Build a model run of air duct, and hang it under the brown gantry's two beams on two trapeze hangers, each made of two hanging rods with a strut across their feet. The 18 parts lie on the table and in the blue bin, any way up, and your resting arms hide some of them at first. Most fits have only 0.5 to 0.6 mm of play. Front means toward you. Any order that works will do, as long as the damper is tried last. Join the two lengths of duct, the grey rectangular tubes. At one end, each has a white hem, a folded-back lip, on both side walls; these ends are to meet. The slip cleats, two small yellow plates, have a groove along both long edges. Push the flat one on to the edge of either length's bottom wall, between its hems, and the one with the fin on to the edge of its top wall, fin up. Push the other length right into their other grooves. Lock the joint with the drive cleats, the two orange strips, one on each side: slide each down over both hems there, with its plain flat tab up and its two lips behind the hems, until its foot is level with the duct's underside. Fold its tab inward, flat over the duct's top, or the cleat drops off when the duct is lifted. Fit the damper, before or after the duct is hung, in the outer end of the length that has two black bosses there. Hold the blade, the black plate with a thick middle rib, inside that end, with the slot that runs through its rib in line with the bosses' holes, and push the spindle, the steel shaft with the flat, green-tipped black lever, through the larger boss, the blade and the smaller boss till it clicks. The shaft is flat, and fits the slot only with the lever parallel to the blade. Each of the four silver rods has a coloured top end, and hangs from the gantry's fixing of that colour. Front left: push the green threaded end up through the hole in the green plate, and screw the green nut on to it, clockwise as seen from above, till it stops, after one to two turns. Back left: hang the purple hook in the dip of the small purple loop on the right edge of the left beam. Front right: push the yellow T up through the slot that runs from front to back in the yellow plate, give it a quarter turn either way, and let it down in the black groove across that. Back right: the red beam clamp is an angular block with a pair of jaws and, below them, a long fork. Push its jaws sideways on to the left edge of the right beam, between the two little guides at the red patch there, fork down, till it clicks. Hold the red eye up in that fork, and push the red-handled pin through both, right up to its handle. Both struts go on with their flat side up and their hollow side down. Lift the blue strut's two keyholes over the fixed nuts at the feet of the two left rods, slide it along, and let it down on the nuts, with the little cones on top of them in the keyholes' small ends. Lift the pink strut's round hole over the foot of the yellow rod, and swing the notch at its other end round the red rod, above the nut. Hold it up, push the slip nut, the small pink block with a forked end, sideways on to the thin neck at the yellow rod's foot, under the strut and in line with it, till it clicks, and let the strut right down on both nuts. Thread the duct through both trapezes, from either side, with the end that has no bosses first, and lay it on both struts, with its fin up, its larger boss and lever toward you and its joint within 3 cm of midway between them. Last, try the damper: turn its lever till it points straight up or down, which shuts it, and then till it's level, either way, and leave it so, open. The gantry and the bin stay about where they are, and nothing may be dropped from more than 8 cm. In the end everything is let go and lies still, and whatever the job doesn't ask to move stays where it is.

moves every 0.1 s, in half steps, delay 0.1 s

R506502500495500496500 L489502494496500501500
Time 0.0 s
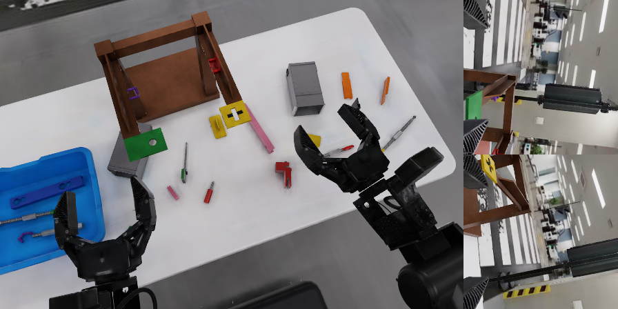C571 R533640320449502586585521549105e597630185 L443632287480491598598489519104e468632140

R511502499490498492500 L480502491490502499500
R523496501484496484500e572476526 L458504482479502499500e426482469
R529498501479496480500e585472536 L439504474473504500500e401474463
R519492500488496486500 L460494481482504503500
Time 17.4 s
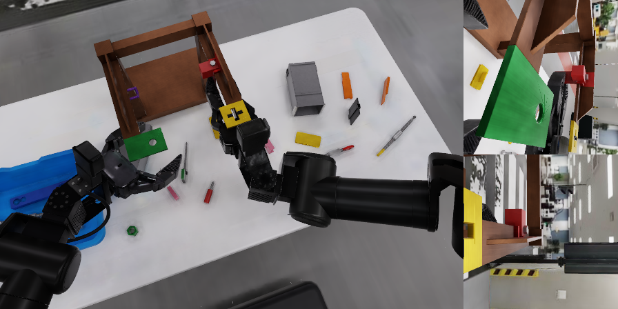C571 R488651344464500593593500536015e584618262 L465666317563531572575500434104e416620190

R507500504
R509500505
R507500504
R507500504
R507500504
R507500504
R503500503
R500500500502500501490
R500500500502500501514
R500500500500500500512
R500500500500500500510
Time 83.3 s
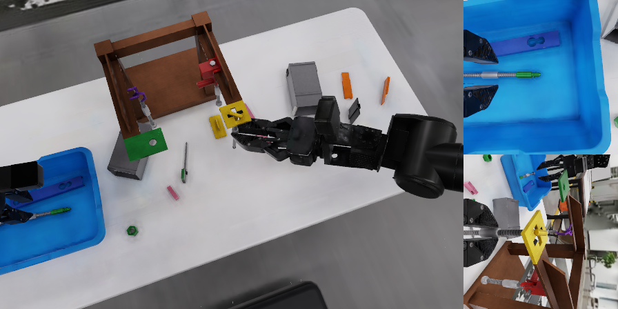C571 R498660315408531524525501597013e617595262 L382686282499600502519502402028e402597200

R501496511502464501490
R501498511502464501490
R502498513502464501490
R502498513502464501490
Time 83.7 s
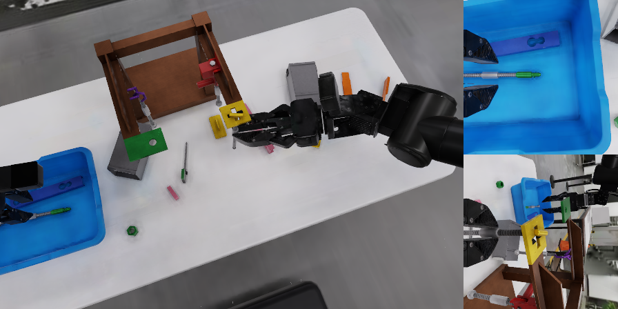C571 R498660315405531496496501600013e610597266 L382686282499600502519502402028e402597200

R499498515502466501490
R499498515502466501490
R500500513503476499490
R501500515503486499490
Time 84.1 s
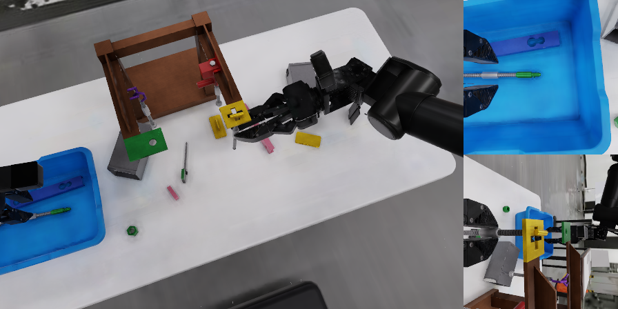C571 R498659315409530471469500595013e596601272 L382686282499600502519502402028e402597200

R501498509500494500490
R501500509
R503500505
R503500505
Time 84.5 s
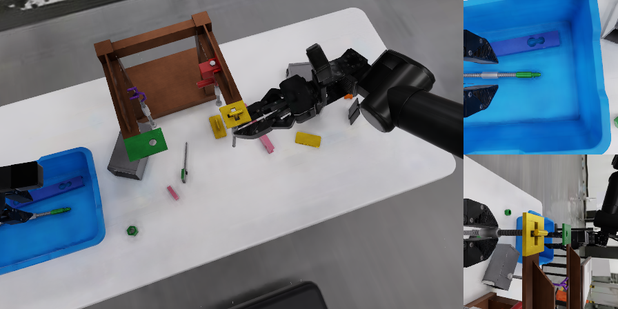C571 R498659316411531466465500594013e590602273 L382686282499600502519502402028e402597200

R501498504
R503500505
R503500503
hold
R501502503
R501506503
R502510501
R499510497
R499508497
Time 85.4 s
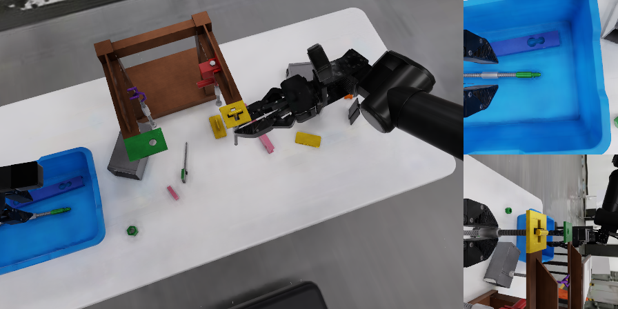C571 R498660317410530467466500594013e590602273 L382686282499600502519502402028e402597200

R499506496
R500500500
hold
hold
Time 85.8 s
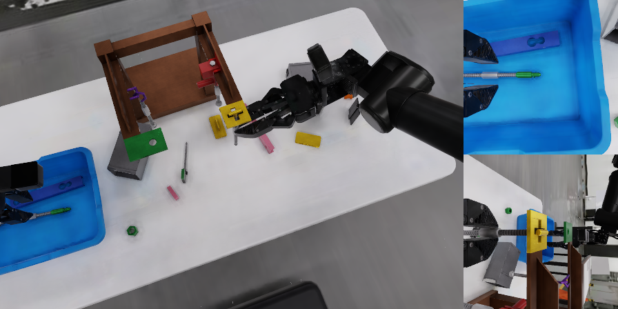C571 R498660317411530467465500594013e589603273 L382686282499600502519502402028e402597200

hold
hold
R500502500500500500514
R500502500500500500512
R499500497500500500510
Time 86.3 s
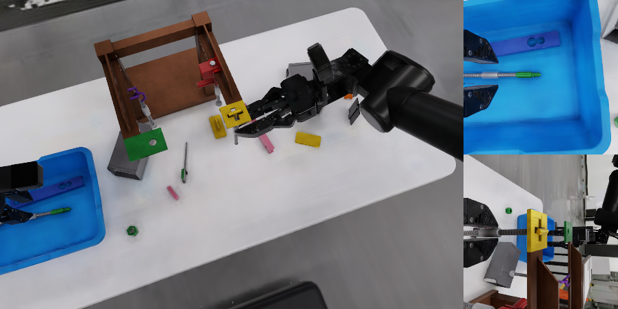C571 R498660318411531467466500594017e589603273 L382686282499600502519502402028e402597200

R496500494
R497500495
hold
hold
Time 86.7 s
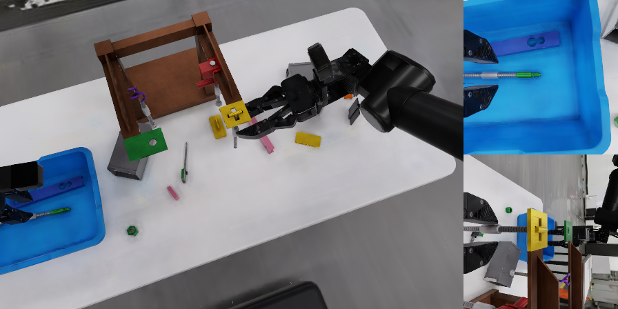C571 R498660318410530468466500594024e589603273 L382686282499600502519502402028e402597200

hold
hold
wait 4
R510498503 L500508500
R521494507 L500518500
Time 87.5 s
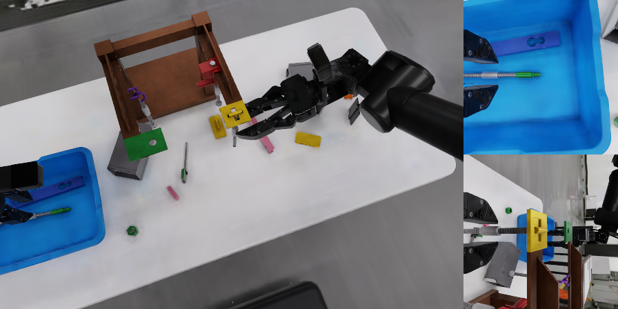C571 R498660317411530467465500594024e590602273 L382686282499600502519502402028e402597201

R539488515 L502540501
R552484521499504502500 L503558499501500498500
R537494502495516503505 L502564494
R518508478490524505500 L500562494
